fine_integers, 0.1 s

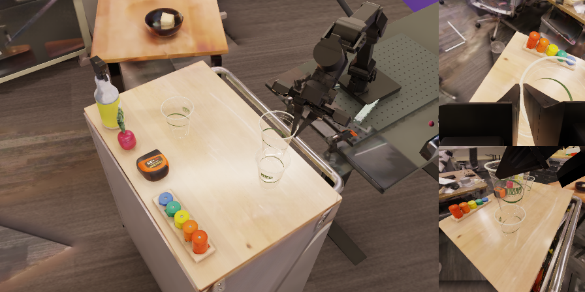R 505 228 230, 69 26 -68, 46 -88 13, 3. Camera 984 669 920, -34 -55 -76, -85 52 0
50545,22820,22951,-27102,-7556,-12311,282

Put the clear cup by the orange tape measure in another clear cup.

50615,22890,21805,-27094,-7535,-12337,138
